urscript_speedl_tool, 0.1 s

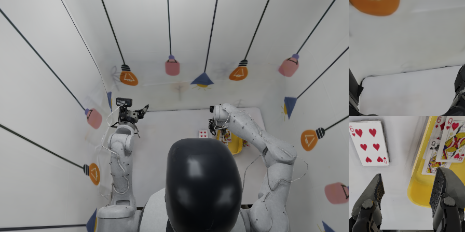R 228 1159 480, -1 100 3, 100 1 -2, 60. L -221 919 536, 12 26 96, 99 -2 -12, 120. Camera 1258, -2 89 45, 100 2 0

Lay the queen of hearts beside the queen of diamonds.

speedl(in_tool([0.013, 0.193, 0.008, 0.01, 0.02, 0.14]), a=5) # right
rq_move(131) # right
speedl(in_tool([0.000, 0.000, 0.000, 0.00, 0.00, 0.00]), a=5) # left
rq_move(0) # left
